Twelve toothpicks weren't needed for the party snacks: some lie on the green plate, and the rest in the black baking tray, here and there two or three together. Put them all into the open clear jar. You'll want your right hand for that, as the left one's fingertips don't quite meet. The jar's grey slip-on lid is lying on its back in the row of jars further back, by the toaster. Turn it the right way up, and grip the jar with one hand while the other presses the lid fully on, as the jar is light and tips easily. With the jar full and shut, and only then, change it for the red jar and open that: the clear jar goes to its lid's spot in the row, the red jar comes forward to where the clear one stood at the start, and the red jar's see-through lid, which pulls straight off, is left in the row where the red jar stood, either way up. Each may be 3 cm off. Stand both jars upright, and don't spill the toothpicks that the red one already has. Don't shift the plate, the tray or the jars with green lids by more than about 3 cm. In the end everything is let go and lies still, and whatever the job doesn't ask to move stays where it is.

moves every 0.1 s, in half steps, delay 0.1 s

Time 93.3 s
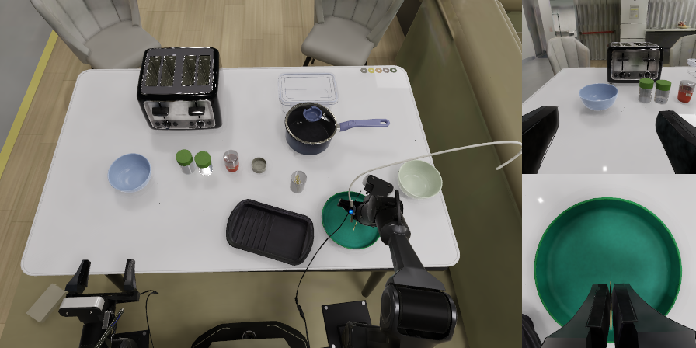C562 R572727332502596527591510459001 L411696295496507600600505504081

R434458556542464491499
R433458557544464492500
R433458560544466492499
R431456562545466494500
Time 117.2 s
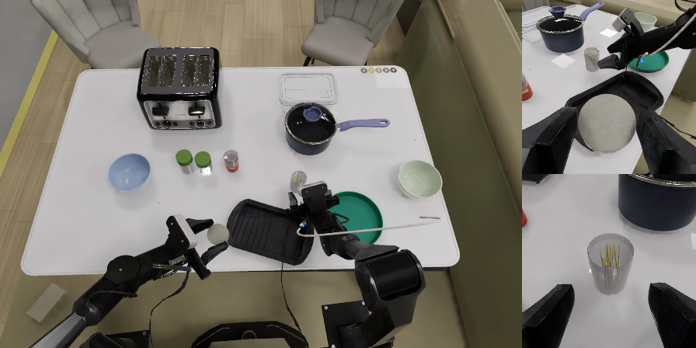C562 R533729355475554581596500529063 L474693311574546550557499418048

L492522509500496508490
L490520510500496508490
L489522509502498510490
L490520507500498508490
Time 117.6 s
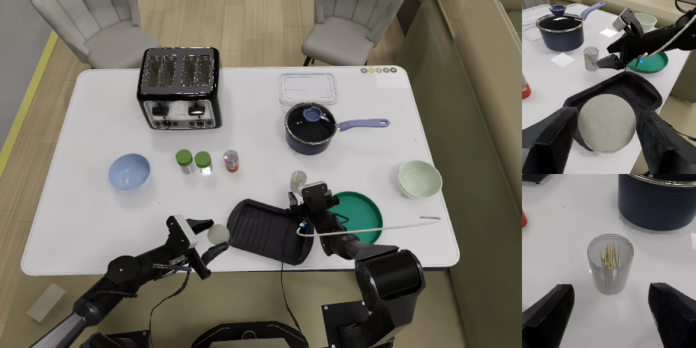C562 R533729355475554581596501529063 L474693311573546550557498418048

L493518504499498507490
L496512504
L497508503
L499504501
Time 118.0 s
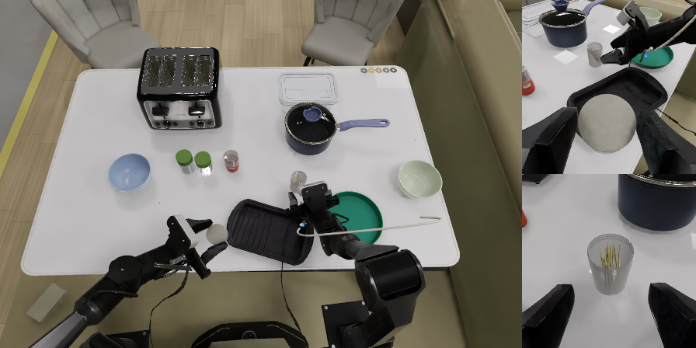C562 R533729355475554581596501529063 L473695312571548551558500418048

hold
hold
hold
R497510517
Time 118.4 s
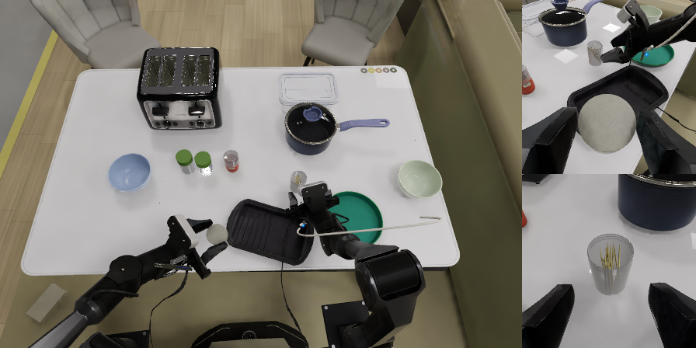C562 R533729355475554581596501529063 L473695312571549550558500418048

R493520533
R489526540
R491526538
R492522534
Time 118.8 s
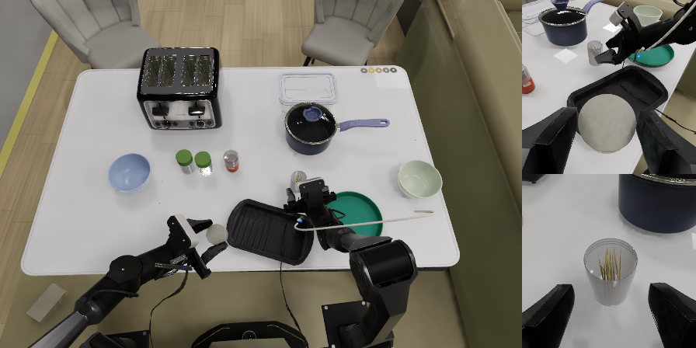C562 R532732360475554581596501529063 L473695312571549550558500419048

R493518530
R493514527
R493512527
R496506518
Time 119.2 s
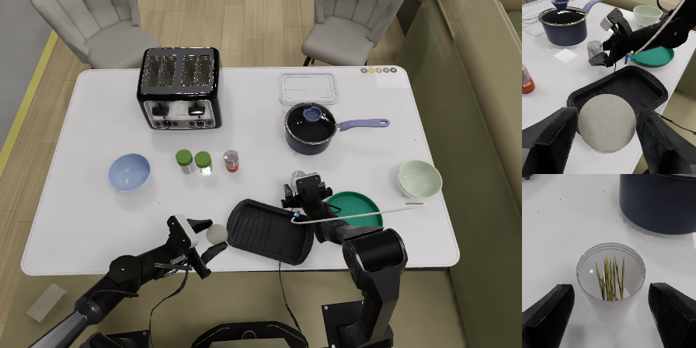C562 R531736365475554580596501529063 L473695312571549550558500419048

R499500510
R500496503501500499460
R500496500501500499460
R500496500501500499460
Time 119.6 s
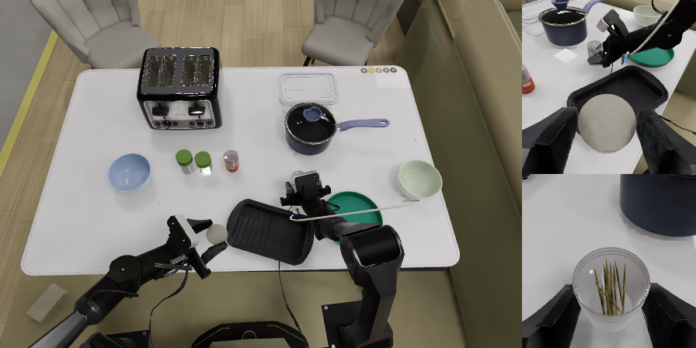C562 R530737366475554580596501529049 L473695312571549550558500419048

R500496500501500499460
R500496500501500499460
R500496500501500499460
hold
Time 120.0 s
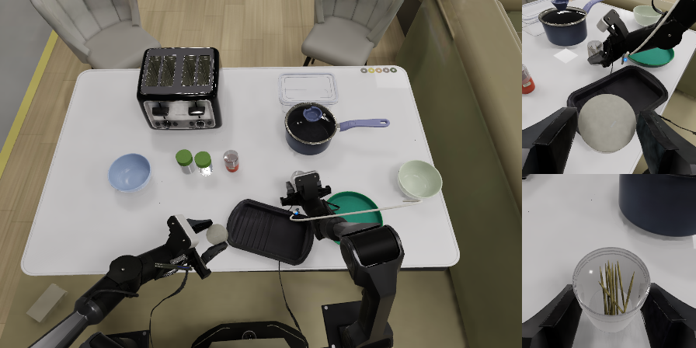C562 R531737366476554581596501528046 L473695312571549550558500419048

hold
hold
hold
R501476496
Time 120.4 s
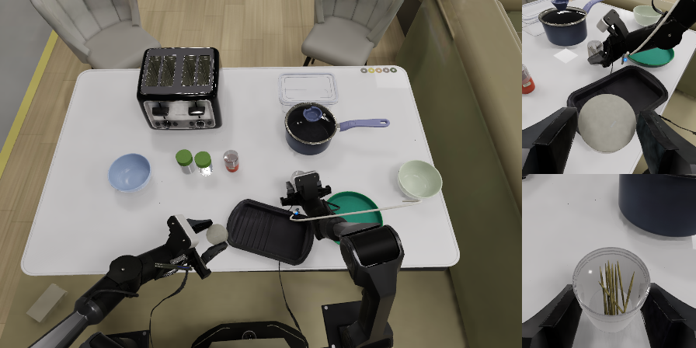C562 R531737366476554581596500528046 L473695312571549550558500419048

R501456490
R498444479503490497490
R494448466504482493490
R484468448506472489490
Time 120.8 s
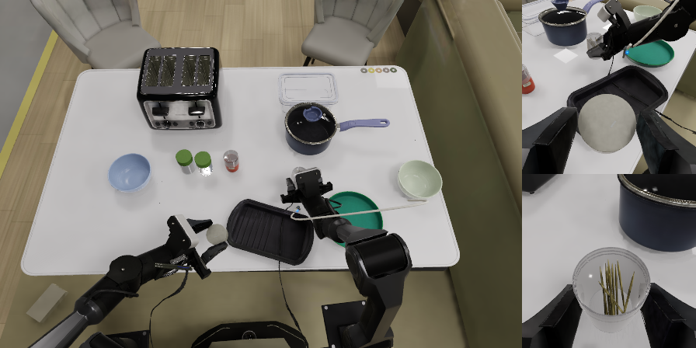C562 R530729366474551582595499531046 L473695312571549550558500419048

R479482438507464487490
R474492430507460487490
R467490428508456489490
R460490424508456491490
